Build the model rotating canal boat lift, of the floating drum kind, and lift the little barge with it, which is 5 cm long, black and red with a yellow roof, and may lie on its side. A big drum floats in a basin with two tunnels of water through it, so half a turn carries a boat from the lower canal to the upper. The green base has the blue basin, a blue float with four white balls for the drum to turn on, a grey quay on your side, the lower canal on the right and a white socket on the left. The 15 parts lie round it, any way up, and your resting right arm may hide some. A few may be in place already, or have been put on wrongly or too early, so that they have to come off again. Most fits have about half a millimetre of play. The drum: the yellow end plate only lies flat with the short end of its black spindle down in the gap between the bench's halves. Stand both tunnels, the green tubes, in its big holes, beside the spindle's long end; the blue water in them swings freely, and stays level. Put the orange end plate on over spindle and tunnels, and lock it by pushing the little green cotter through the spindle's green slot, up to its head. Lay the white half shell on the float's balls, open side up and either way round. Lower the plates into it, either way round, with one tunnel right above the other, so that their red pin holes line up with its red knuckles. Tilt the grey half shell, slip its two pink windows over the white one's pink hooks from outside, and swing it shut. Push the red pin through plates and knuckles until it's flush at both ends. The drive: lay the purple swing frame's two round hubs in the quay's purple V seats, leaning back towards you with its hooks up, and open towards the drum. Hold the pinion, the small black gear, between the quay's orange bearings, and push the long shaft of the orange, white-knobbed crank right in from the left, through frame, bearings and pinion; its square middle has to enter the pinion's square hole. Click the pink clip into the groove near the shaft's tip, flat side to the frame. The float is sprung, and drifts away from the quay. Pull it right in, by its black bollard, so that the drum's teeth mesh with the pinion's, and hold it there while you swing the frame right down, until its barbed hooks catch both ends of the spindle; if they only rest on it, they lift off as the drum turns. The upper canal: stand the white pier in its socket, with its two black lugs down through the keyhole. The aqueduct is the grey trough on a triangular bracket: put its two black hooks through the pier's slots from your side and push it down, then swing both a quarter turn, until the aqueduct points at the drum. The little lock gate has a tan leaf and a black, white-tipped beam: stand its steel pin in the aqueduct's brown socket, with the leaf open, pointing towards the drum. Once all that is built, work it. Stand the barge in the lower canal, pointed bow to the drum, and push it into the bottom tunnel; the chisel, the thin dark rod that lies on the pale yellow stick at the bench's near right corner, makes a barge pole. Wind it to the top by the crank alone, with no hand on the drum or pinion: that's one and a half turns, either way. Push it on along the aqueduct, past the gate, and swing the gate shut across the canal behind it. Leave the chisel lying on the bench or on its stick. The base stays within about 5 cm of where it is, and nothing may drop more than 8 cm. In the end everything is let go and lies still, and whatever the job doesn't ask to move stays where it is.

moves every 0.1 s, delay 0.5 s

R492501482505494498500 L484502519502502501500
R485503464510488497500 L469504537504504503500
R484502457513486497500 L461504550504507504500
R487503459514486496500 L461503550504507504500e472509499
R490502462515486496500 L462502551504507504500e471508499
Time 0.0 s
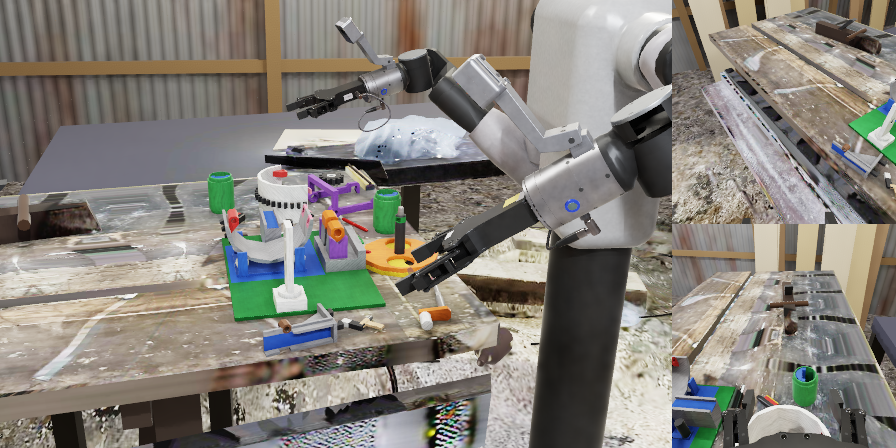C521 R480579615408526470469502595070e601606610 L517580429423559525532502595071e632583438

R492502465515487497500 L463503549503507503500
R495502468515487498500 L463501550502507503500
R497503470515488498500 L463500551502507503500
R499503475516488497500 L464500552501508503500
R501503476516488497500 L465500552500509503500
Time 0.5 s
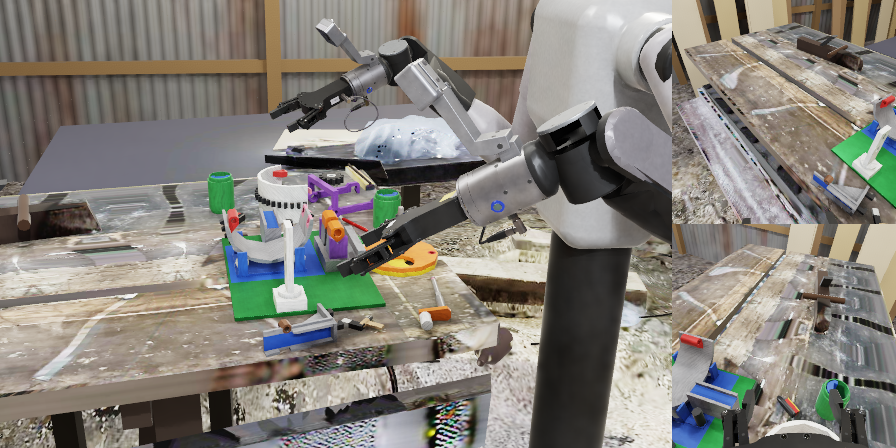C521 R474581598417538459451487586070e593603620 L502582447422553533538498592071e622588439

R502502481517489498500 L467499553499510503500
R504502482516489498500 L468499553498510502500e459495502
R506501485517490498500 L471499555495511501500e456489500
R507500487517490498500 L474499556492513501500
R509499490517490498500 L481497551489514499500
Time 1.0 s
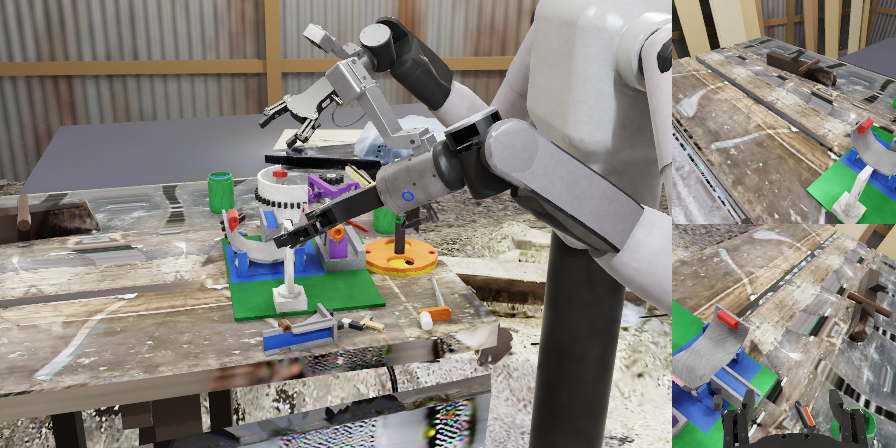C521 R473583583429554454433470567070e581594633 L484584472425549544549498587071e604592441

R509498493517491498500e478459519 L488497548487515497500
R510497495517491498500e478455518 L498495535485514496500
R509495499518491499500 L506494523485513495500
R511494499518491499500 L513492511484511495500
R513493499517491498500 L518492506484510494500
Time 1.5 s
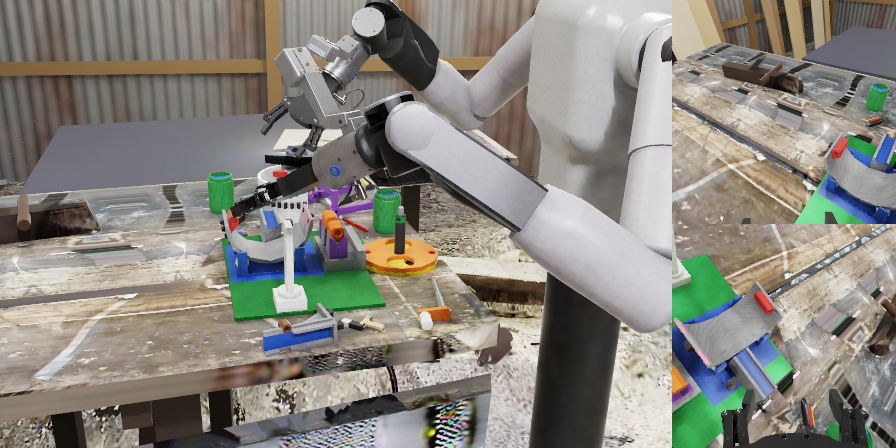C521 R476585574441570459420457543070e569580642 L470585498434552554565506575071e584587442

R514491501517492498500e483446507 L523490499484510493500
R514488504518492498500 L525487494484510493500
R513484508519493499500 L528484487484510493500
R515482508518493499500 L531482484484510493500e496438483
R515480509518492499500 L533479479484509492500e501434484
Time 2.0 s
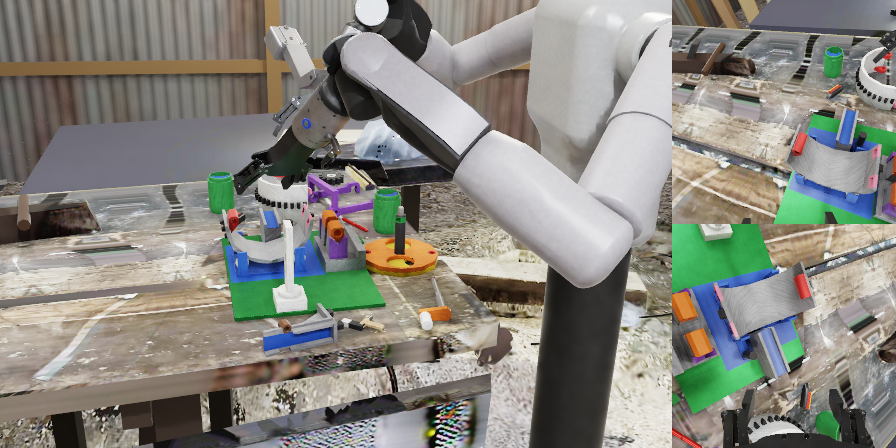C521 R483585572451583474413453515070e559561648 L474584513453572551582515555071e566571439

R516479508518492499500 L535477475483508492500
R516477509518493499500 L527479479487506494500
R518476509518493498500 L519482482490504497500
R514477508515494499500 L513487485493503498500
R510480507513495500500 L512488488494502498500
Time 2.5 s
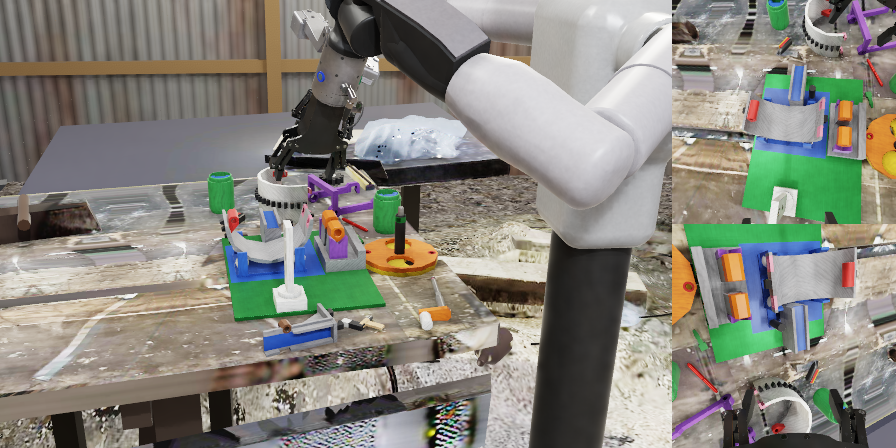C521 R493581574460591494409459488070e553532648 L490578509474589537593512534071e561546431

R508486505509497499500e511465483 L510491491496502498500
R506489504507498499500 L507493493496502499500
R502491504505499500500 L505496495497501499500
R503495502503499500500 L504497497
R502498501e506488495 L502498499
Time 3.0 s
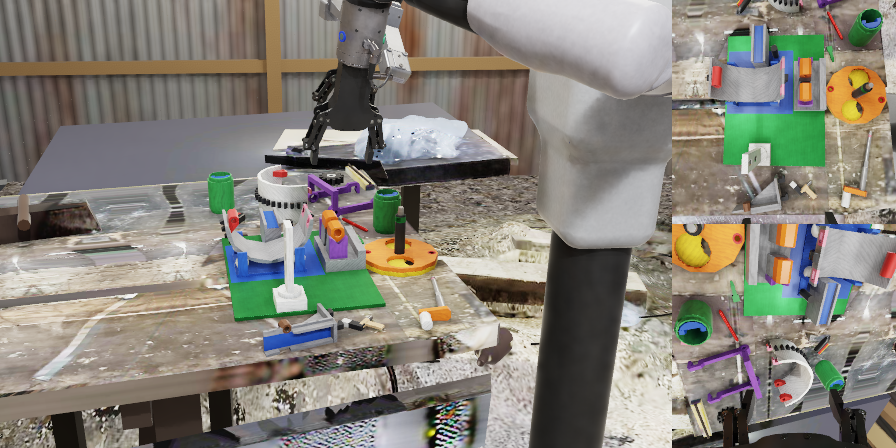C521 R502573577465592515410471467070e555503640 L502571501487597522597508523071e565521428

Re505491496 Le502492502
R499499502 Le502492502
hold
hold
hold
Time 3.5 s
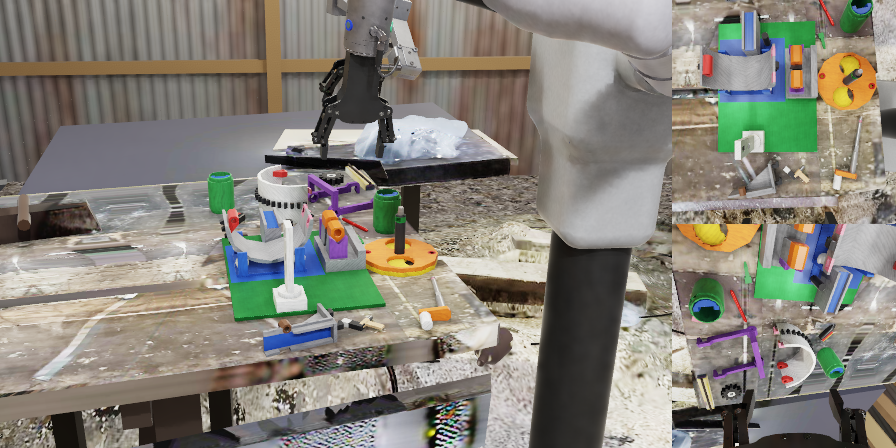C521 R505569578466591522411476462070e558493635 L505568498489598518597507521071e568513429

hold
R504510505494499495500 L504508508499508500494
R509521510487498491500 L509517515498516500494
R512528515483500489500 L514523519497520500489
R513529517483500488500e523528537 L514523520497519500492e493493508
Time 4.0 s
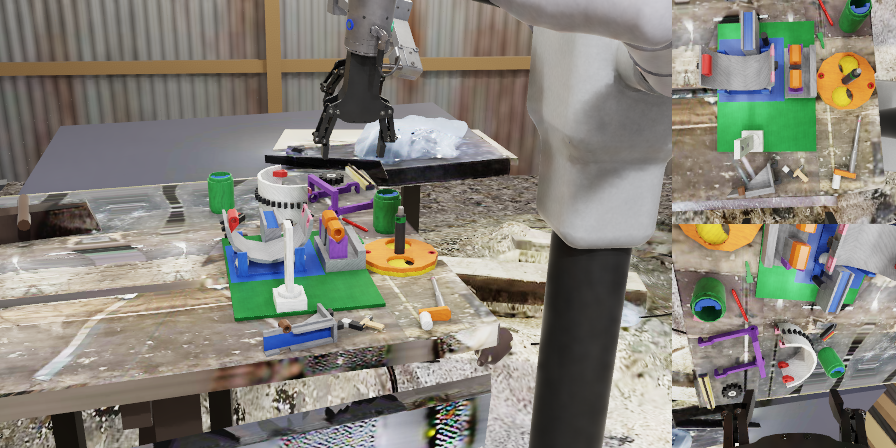C521 R505569579466591522411476462070e560492636 L505568498489598518597507521071e569511429

R512529519483500488500e526528533 L515523521497519501488e492490510
R510527521484500489500 L514522520496519501492
R511527520483500489494 L515521521497520501488
R512528520483500488494 L515522522497520500492
R512528518483501488495 L516523522497519500488e487492516
R511528517483501488500 L516523522497519500492e487490518
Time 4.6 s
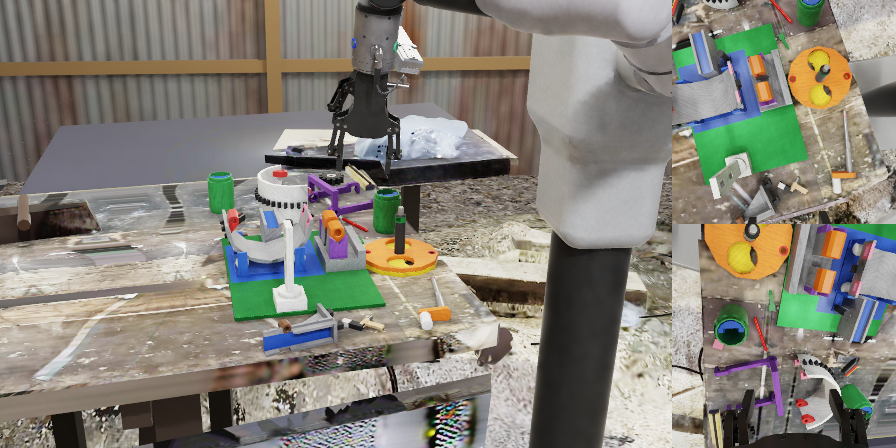C521 R509580584480598499409481463070e566504650 L510576507493598518599508493058e566511432

R511527514484500488500 L515522519497519501489
R511527512484500488500 L514522520497519501492
R510526508484500488500e500519503 L515523520497519500488
R510526506485500487500e494516500 L514522519497520500492
R509522501488500489500 L513522518497520500489e486495523
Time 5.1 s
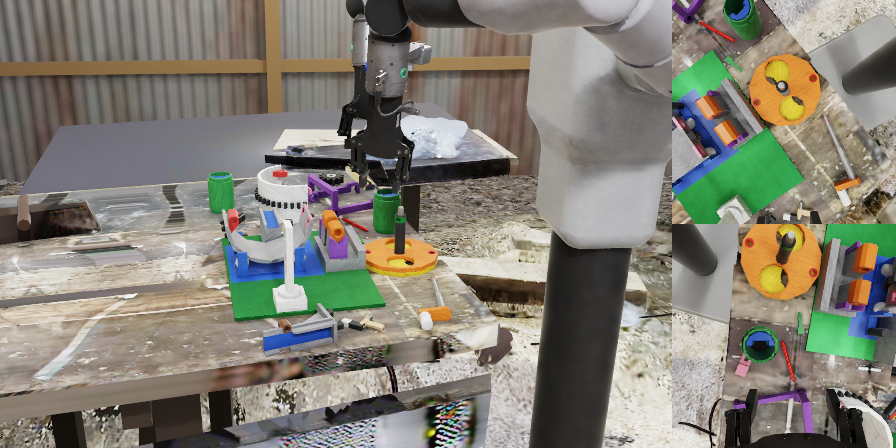C521 R515593592499595470407488465065e577520661 L517587518497599515591509459041e560509438

R507518498491500492500 L512522517497519500492e486495524
R504512497493500494500 L510521513497519501495
R503510499495500495500 L508521512497519501500
R502507499497500497500 L508522510497519500500
R502505499498500498500 L507521509497519500500
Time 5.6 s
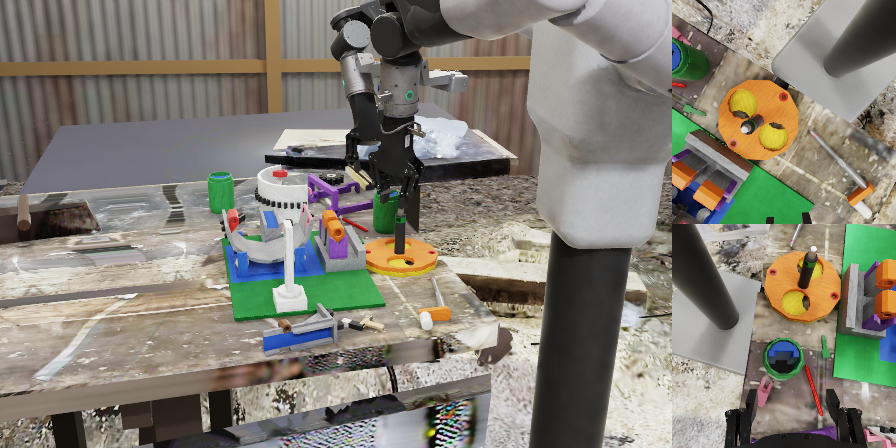C521 R520604595518581444406496465064e578529663 L523597528499599511571509430024e552508447

R501503500 L505520506497519501500
R500502501 L504520505497519501500e492501518
L503520502499510500500e494502514
L501519500
L500516499
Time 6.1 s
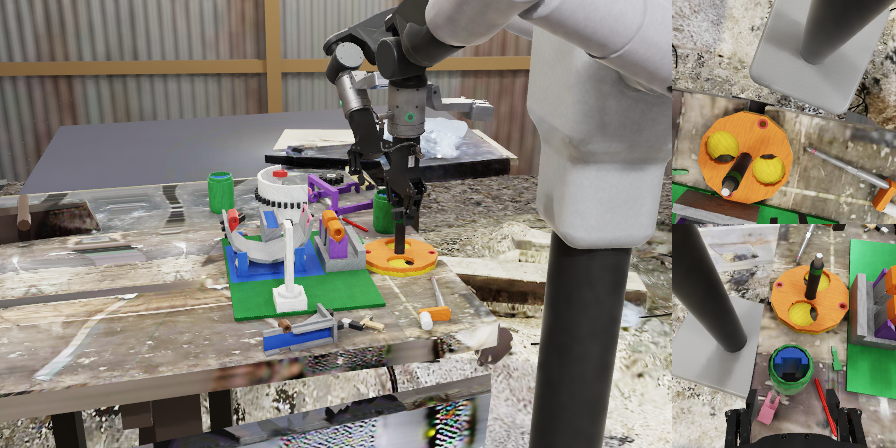C521 R521608594524573436406500465064e575530662 L527607534500600506542506409019e546508457

L500513500
L500509500
L500507500
L500504500
hold
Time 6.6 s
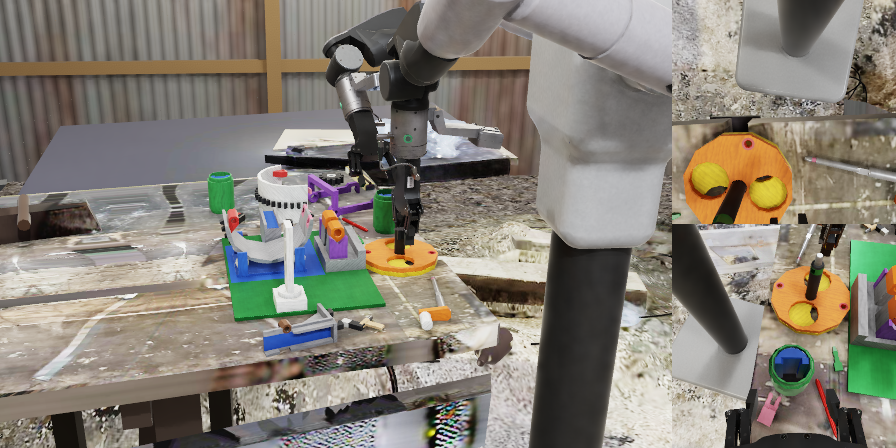C521 R522609594524572435406500465064e574530662 L529616536499600504523504403019e543510464

hold
hold
R502504496 L500506499
R503508493 L500510499499500500500
R504510492 L502512498
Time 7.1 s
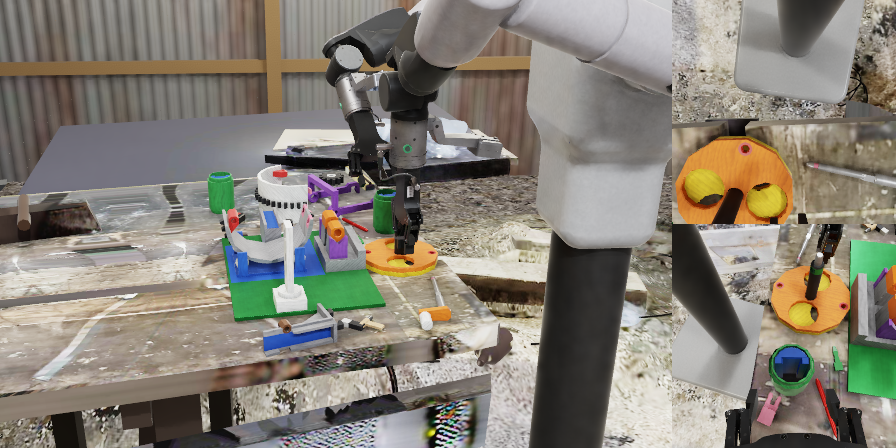C521 R522609594524572435406500465064e574530662 L529620536500600504523504403019e542512465

R504509493 L501510499
R504508493 L501509498
R504507494 L500509499
R503507494e500507500 L500508500
R503506495e500507500 L501507500
R503505495 L501507500
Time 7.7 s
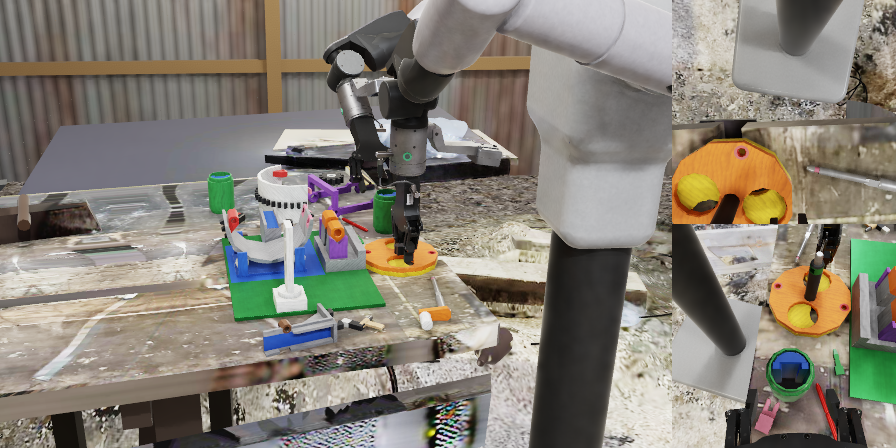C521 R522612591524572435406500466064e573530662 L529623535500600503523503403019e541513466

R503505496 L501506500
R502504497 L500505500
R502504497 L500503500499500500491
R502504497 L500501500499500500491
R502504497 L500501500500500500494
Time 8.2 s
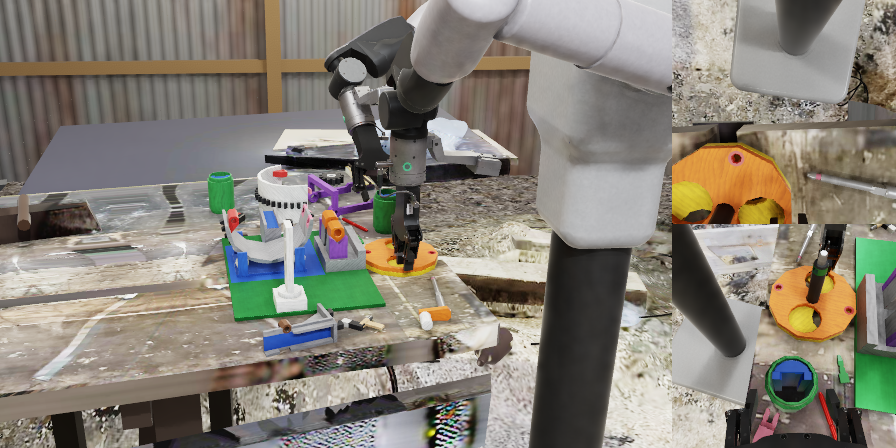C521 R523615589524572435406500465064e572532661 L529627535500600503523503403019e540515466

R502504497 Le500505497
R502504497
R502504496
R502504496 L500500499
R502504497
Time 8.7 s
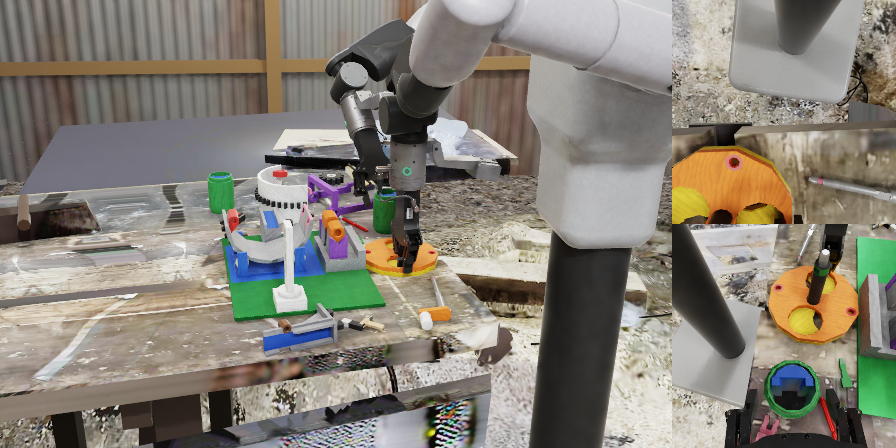C521 R524617587524572435406500465064e572532661 L529629535499600502523502403010e540516467

R502504497 L500501500
R502504497
R502503498
R502502499 L500500500500500500492
L500500500500500500492
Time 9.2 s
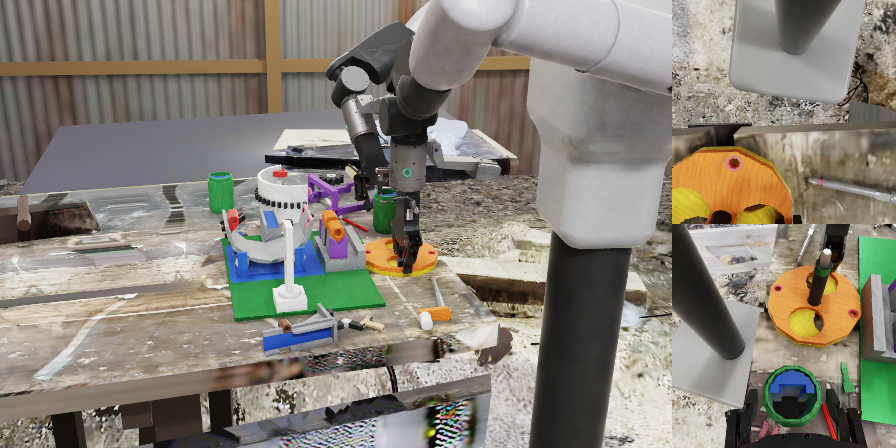C521 R524618585524572435406500465064e571532661 L529629535500600502523502403009e539517466

L500500500500500500493
L500500500500500500493
L500500500500500500493
R500500500500500500460
R500500500500500500460
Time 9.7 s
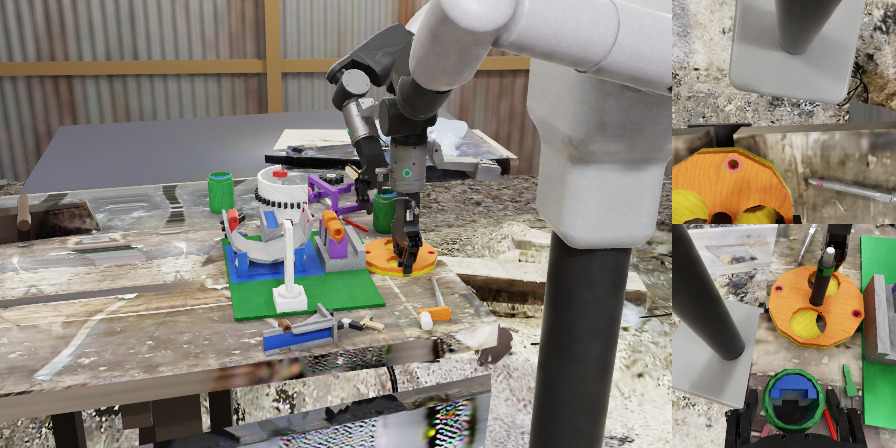C521 R525620585524572435406500465064e570533660 L529629535500600502523502403008e539518466

R500500500500500500460
R500500500500500500460
R500500500500500500460
R500500500500500500460
hold
hold
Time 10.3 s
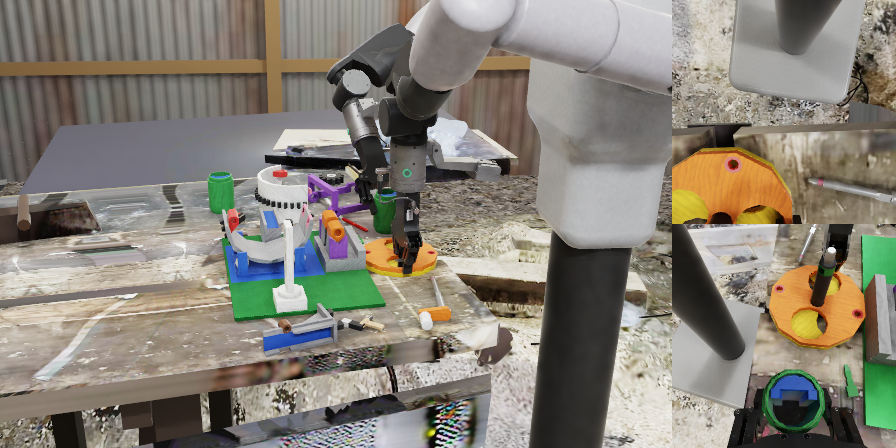C521 R525620584524572435406500465051e570533660 L529629535500600502523502403008e539518466

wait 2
L500496500
L500492500
L500488500
L500488500
L500488501
L500488501
L500488501
L500488500
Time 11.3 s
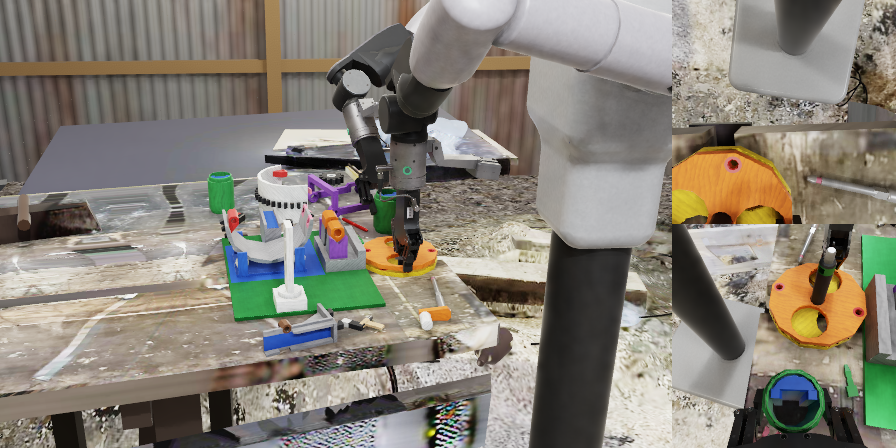C521 R525620584524572435406500465051e570533660 L529628535500600502524502403008e540517466

L500488500
L500487500
L500492500
L499496501
hold
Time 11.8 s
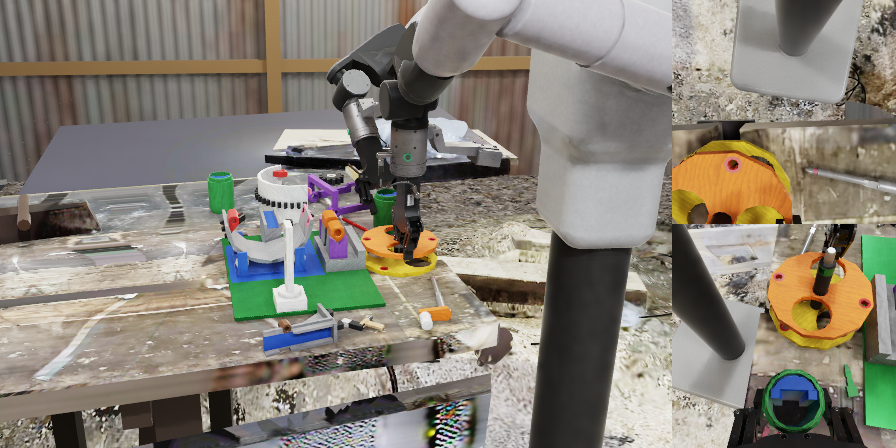C521 R525620584524572435406500465051e570533660 L529623535500600502524502403008e541514465

hold
L500492500
L500485500
L499481500
L500481500
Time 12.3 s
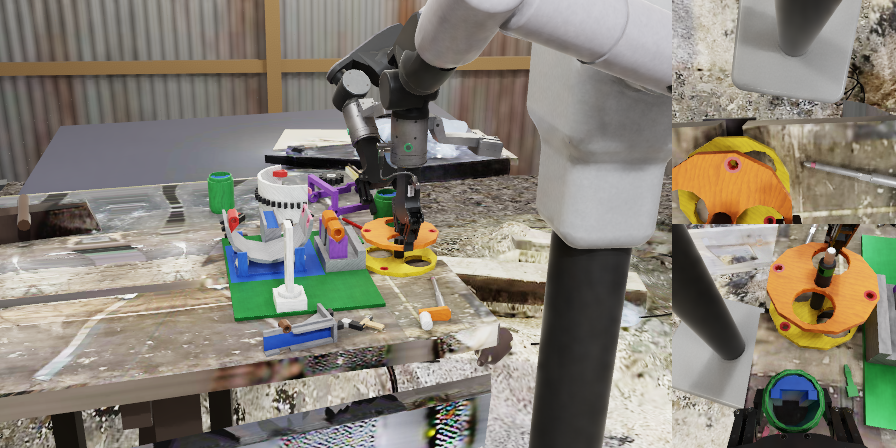C521 R525620584524572435406500465051e570533660 L529619535500600502524502403008e542512464

L500481500
L500481500
L499477500e509481499
L499473500e511478500
R500487500 L498475485
R500475500 L501479471
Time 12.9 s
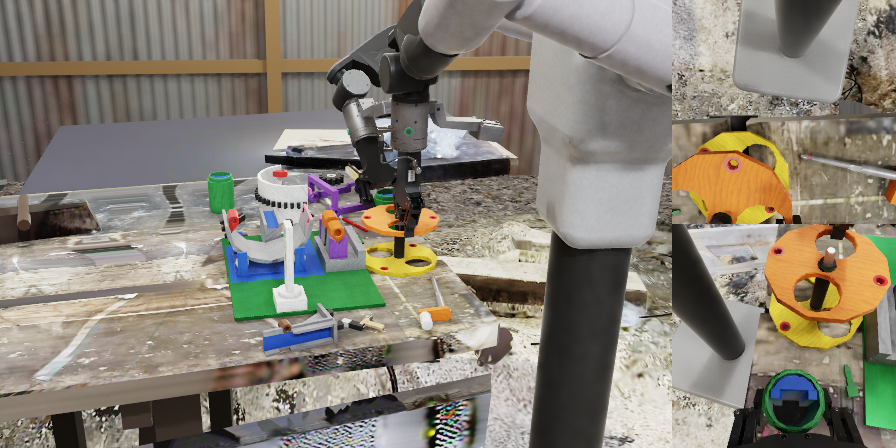C521 R525620584524572435406500465051e570533660 L529612535500600502524502403008e544508462

R491466482499503501490 L502495459
R485466465499505501490 L503510455
R483478451499503501490 L506520454e519506468
R483492446499502501490e469501483 L506522456e519509469
R492505455500502501490e475507486 L505518464
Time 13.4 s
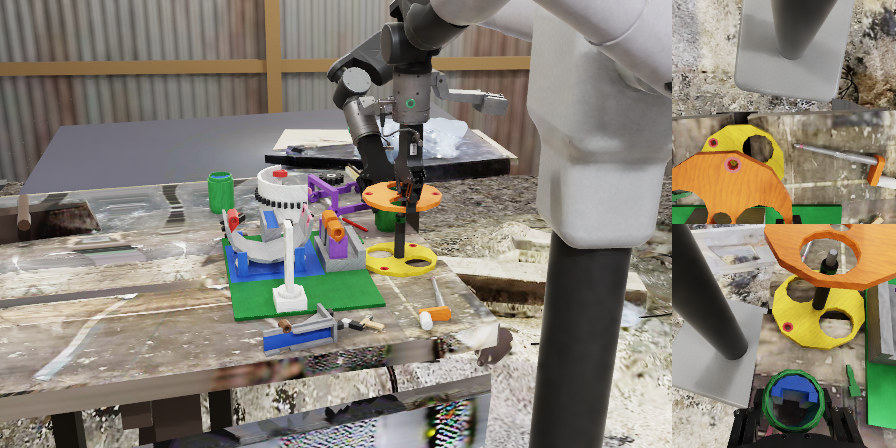C521 R526617585525572436406502465051e570532660 L529601532500600503523502403008e549502459

R499512466499502500490 L505514472
R503514475499502499490 L504512478
R501513477 L504512479e511516481
R503511485 L504511480e512519480
R504510493 L505510481
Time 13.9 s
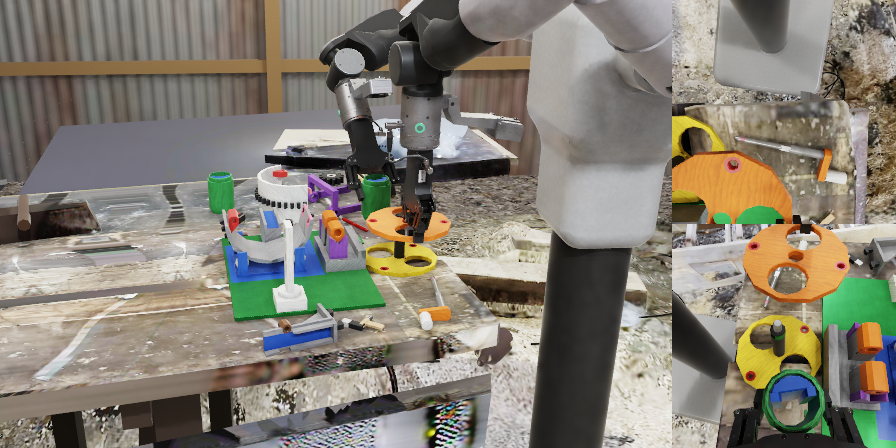C521 R518608566519572434404500472051e564530657 L530607510499600502523502403008e558503442

R504509497 L504508484
R504508498 L504507485
R503505498 L503505489e509513489
R502503498 L503504492e507514490
L503503496
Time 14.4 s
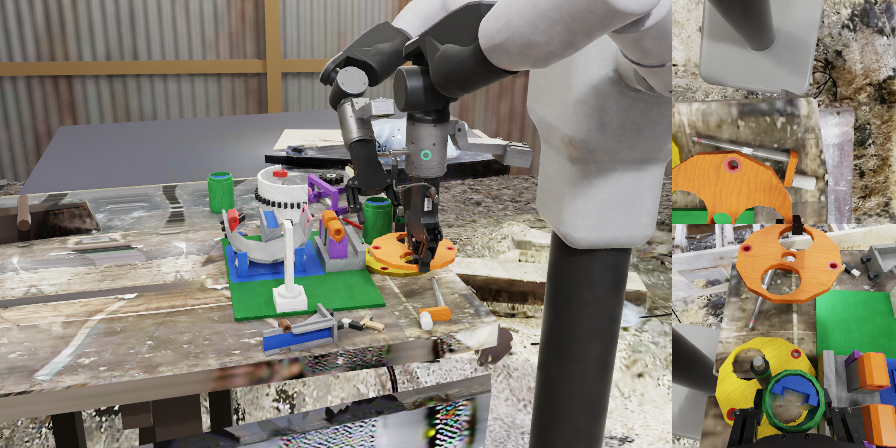C521 R518614555518572432403500475051e557533653 L531612499499600502523502403008e564510433

L502502497
L501501499
hold
hold
hold
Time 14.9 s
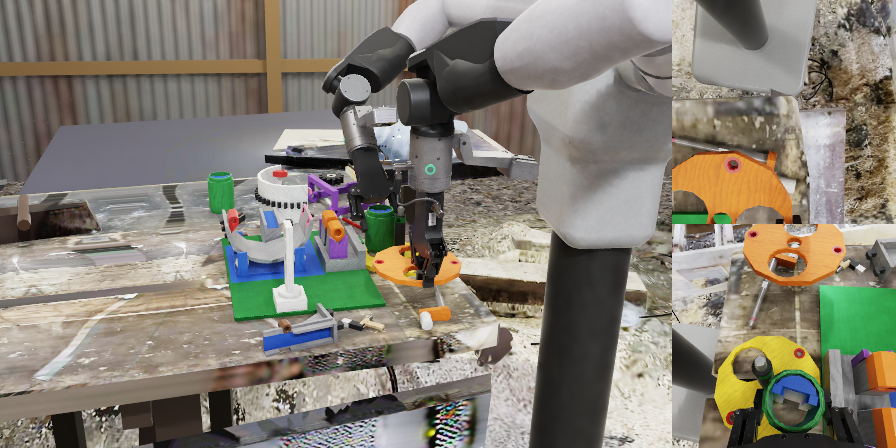C521 R520617555518572432403500475051e556534652 L532615493499600502524502403008e569514428

R500502500
R501505500
R501505500
R500505501
R499506501
R499505501
R500502500
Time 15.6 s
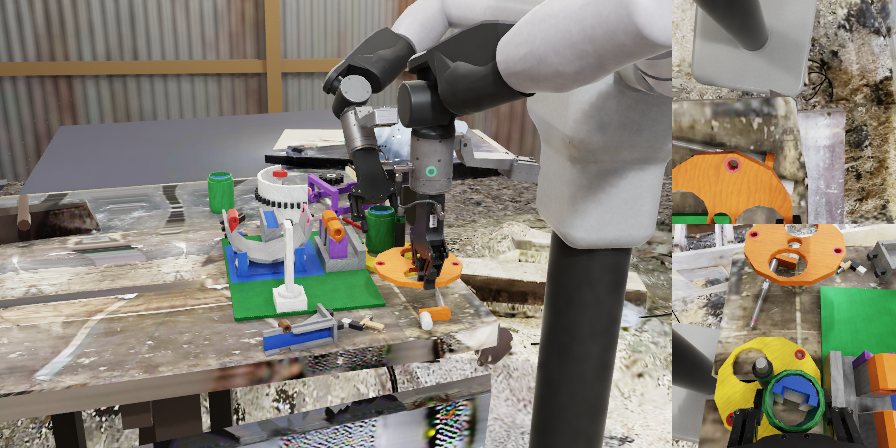C521 R520617554518571432403500475051e556534652 L532615492499600502523503403008e569515427

R499501500
hold
hold
hold
hold
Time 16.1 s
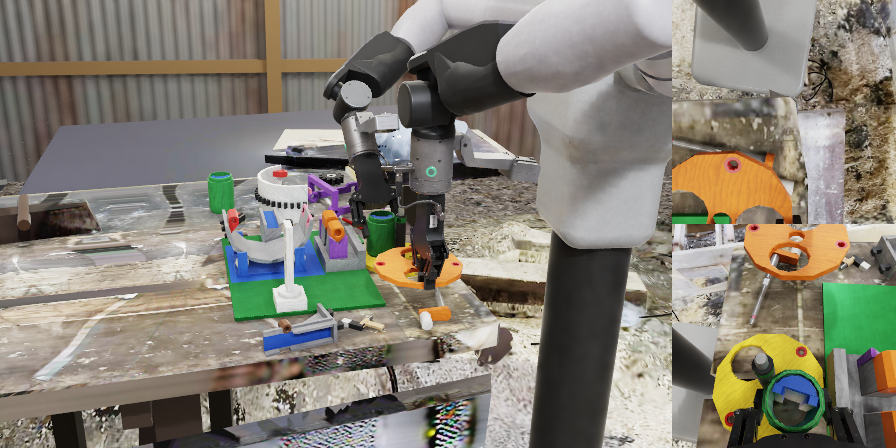C521 R520620554518571432403500475051e556535652 L532615492500600502523502403008e569515427

R500501500
R501501500499500500490
hold
hold
R499500500500500500514
R499500500500500500507
R500500500500500500505
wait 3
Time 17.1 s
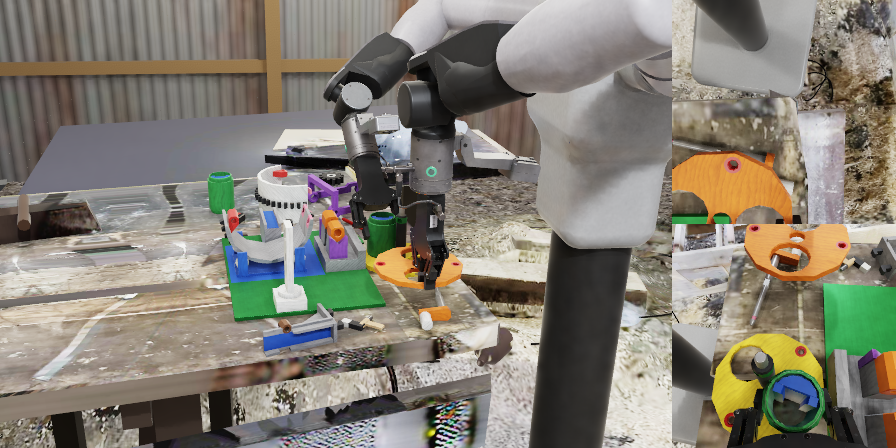C521 R520620554518571432403500474051e556535652 L532615492500600502523502403008e569515427

R498492508
R496484515
R493479519
R493478519
R489480518503508499500
R485482518506516498500
R480483520506518498504
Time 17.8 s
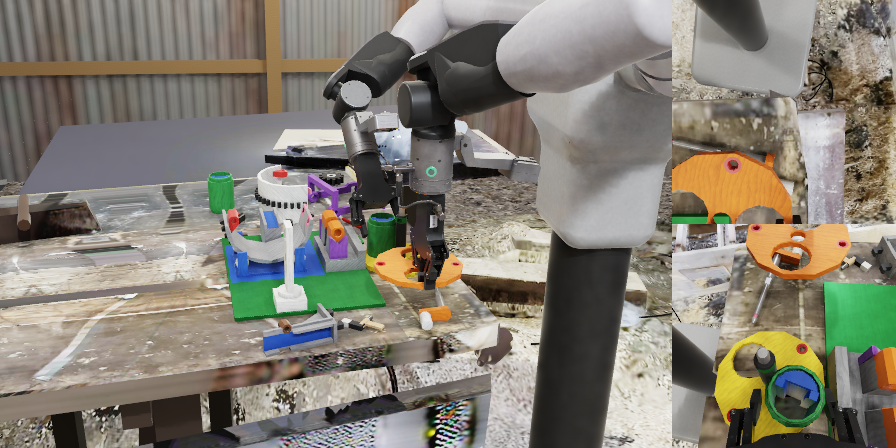C521 R520619556519571432403500474057e557535653 L532615492500600502523502403008e569515427

R475483522506517498500
R480488516504511499500
R479490515503510500500e505502503
R474491519505512499500e503503502
R473491521505512498500
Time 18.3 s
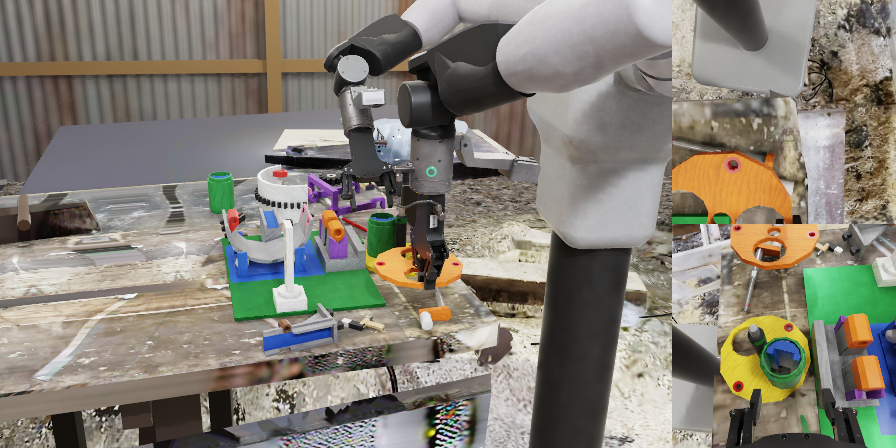C521 R515610566511575434401504488058e564532657 L532615492500600502523502403008e569515427

R472492520504511498500
R470492520504512499500
R469491521505512499500
R478493514503508499500
R478493513502507499500
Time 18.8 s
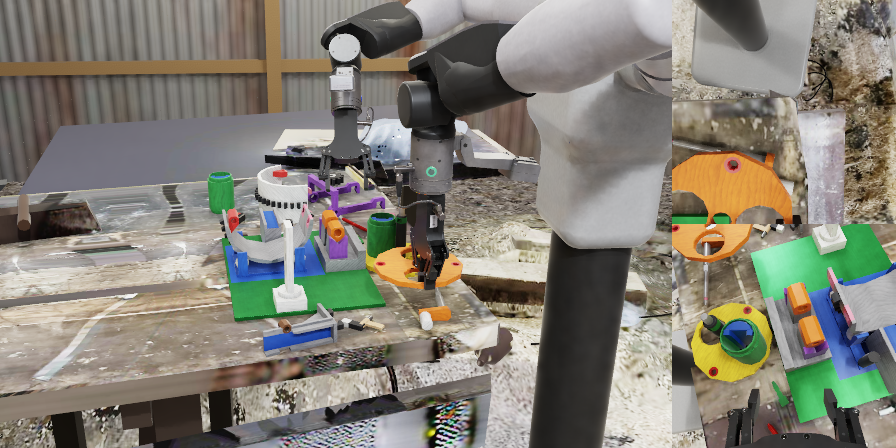C521 R504605575499580440401507511060e568531659 L532615492500600502523502403008e569515427

R474494517503509499500
R468493520505511499500
R477495514503508499500
R476495513503508499505e490502494
R472496517504510499505
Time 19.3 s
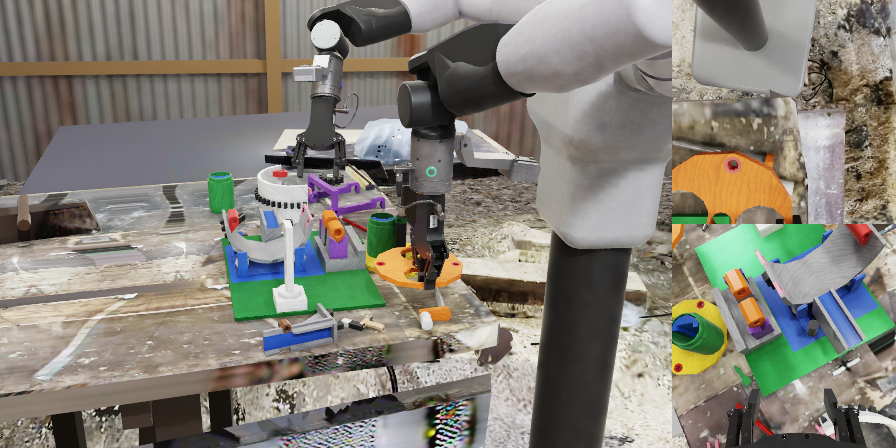C521 R491602585491584447405509530060e565529658 L532615492500600502523502403008e569515427

R468497518504511499500
R478498513503508499500
R477498513503509498500
R472499516504511498500
R467499519505512498500
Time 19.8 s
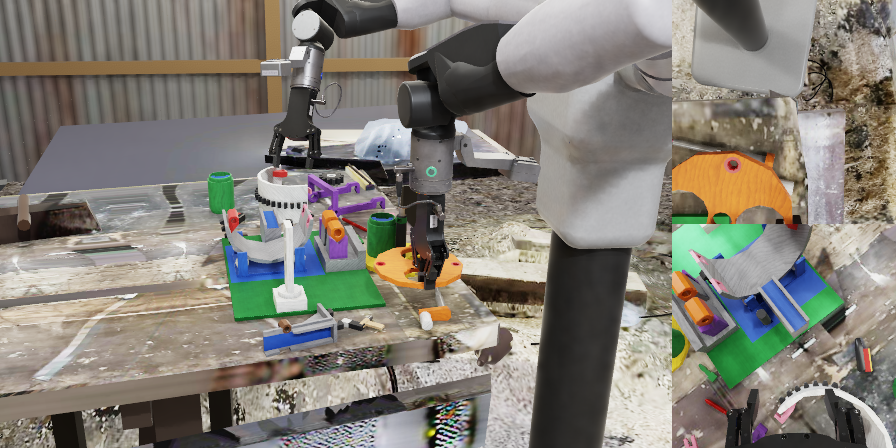C521 R479600593485588454411508545063e561528655 L532615492500600502523502403008e569515427

R480499511503507499500
R480501510503509499500
R475504515504512498500
R474503514504512498500
R479504510504511498500
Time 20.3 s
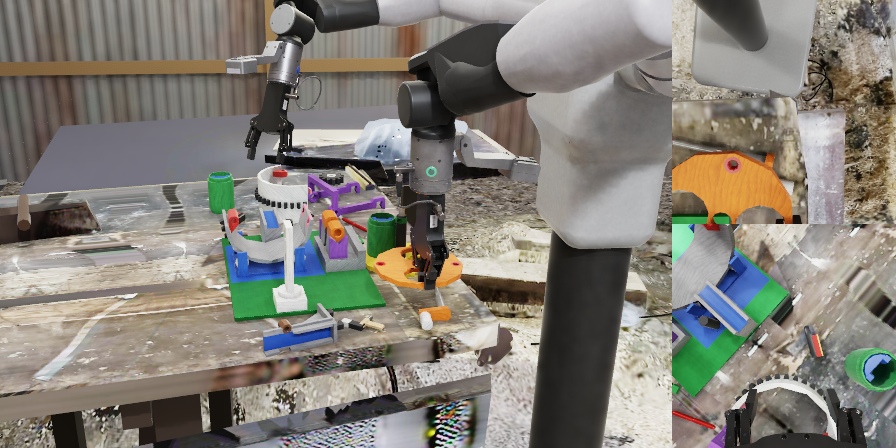C521 R465599602480591464421507561065e554528649 L532615492500600502523502403008e569515427

R482505508504511498500
R485505506504509498500
R488504505503507499500
R493502502502505499500
R495504501502505499500
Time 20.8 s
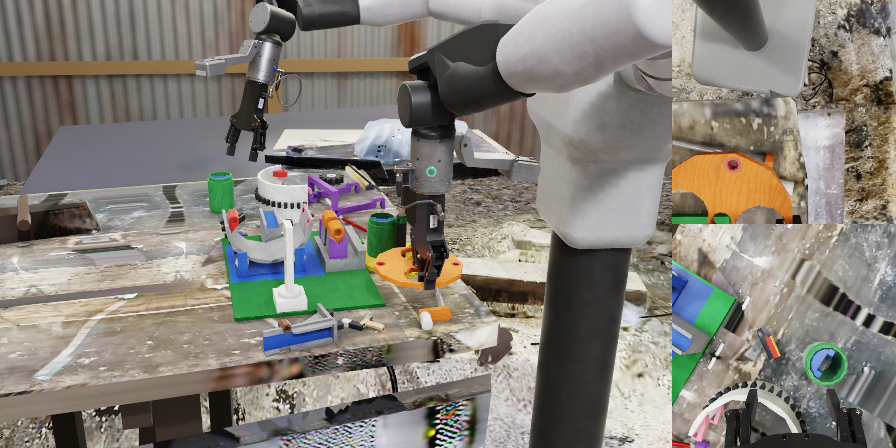C521 R453600609477594474434504575065e546528642 L532615492500600502523502403008e569515427

R495505500502506499500
R496506500502506499500
R496505500502506499500
R496505500501506499500
R496505499501505499500
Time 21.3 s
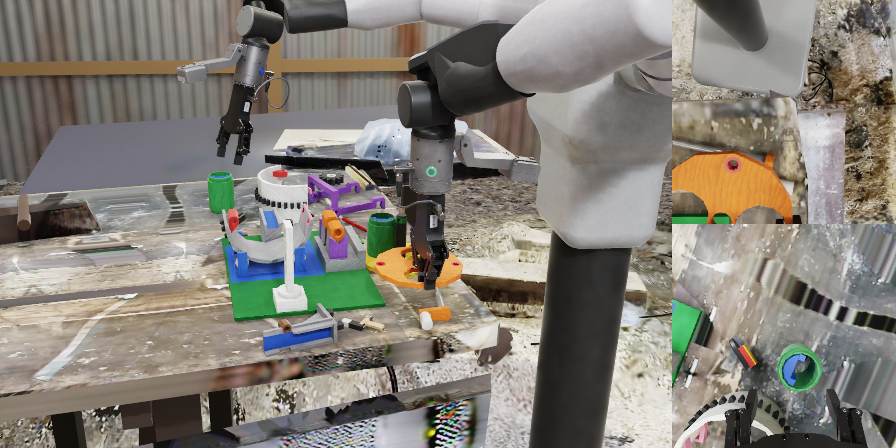C521 R448602612476596483445501583065e541529635 L532615492500600502523502403008e569515427

R497503500501503499500e496496492
R499501499e498495495
R499498503
hold
hold
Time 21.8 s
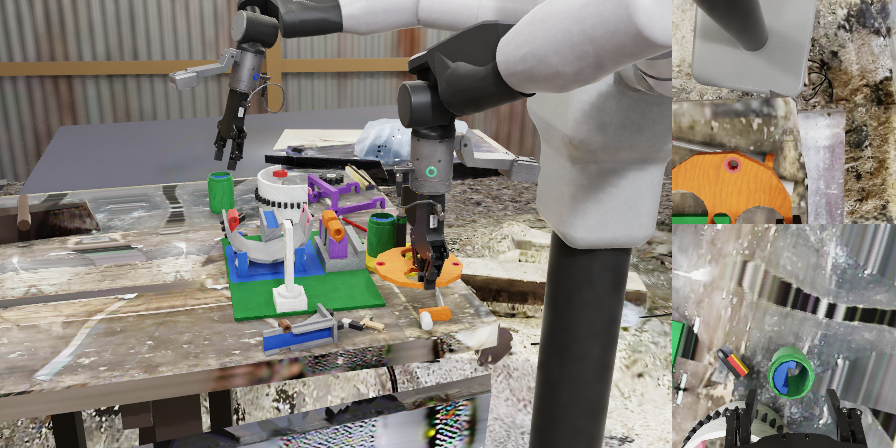C521 R445605613476597489454498589065e539531632 L532615492500600502523502403008e569515427

hold
R500499501500493500500
R500498501501485500500
R499498503501483500500
R499498502501483500500
R499499502501490500500
hold
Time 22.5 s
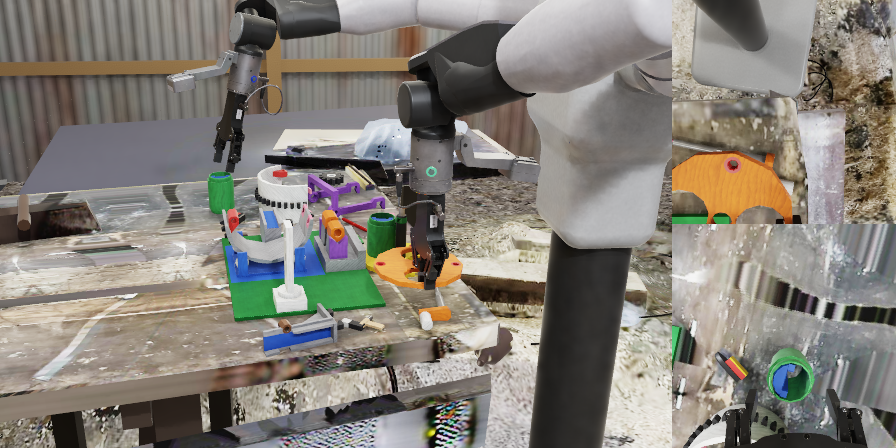C521 R445606613477597489454499589065e538530630 L532615492500600502523502403008e569515427

hold
hold
hold
R498508499
R497514498
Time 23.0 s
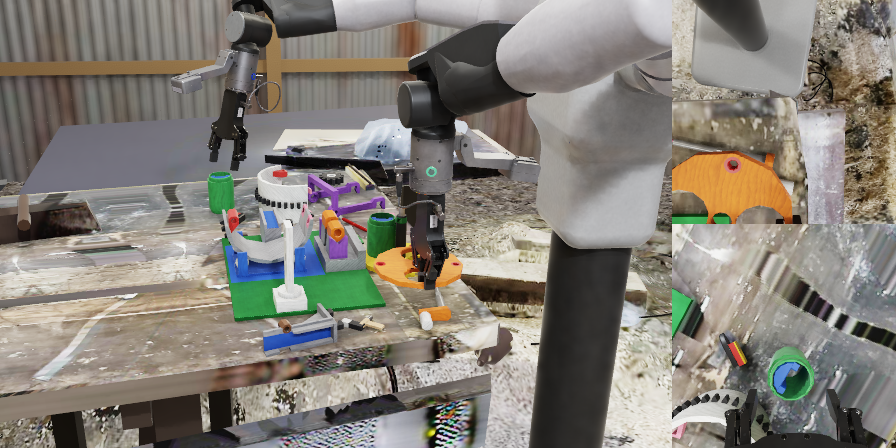C521 R445605613480597485434498575065e536528627 L532615492500600502523502403008e569515427

R498518497
R499511497
R499509498
R498508498
R499509498
R499508498
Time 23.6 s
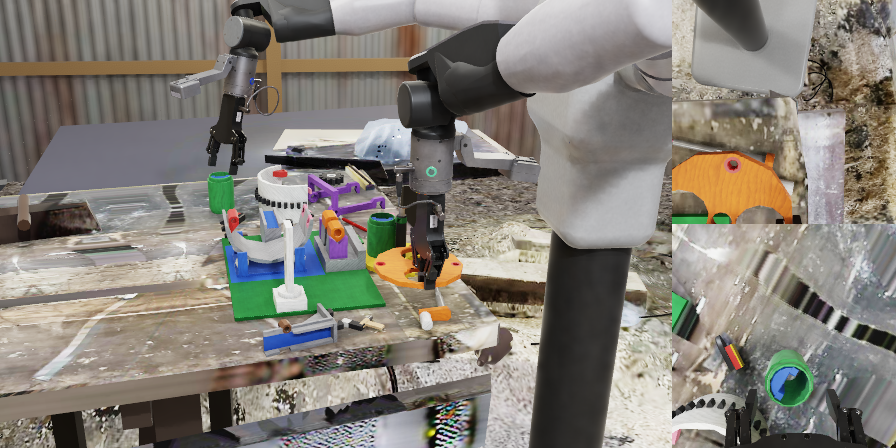C521 R444608613480597485434497575065e536530626 L532615492500600502523502403008e569515427

R499508498
R498508497
R499507498
R500505498499501500460
R500502499499501500460
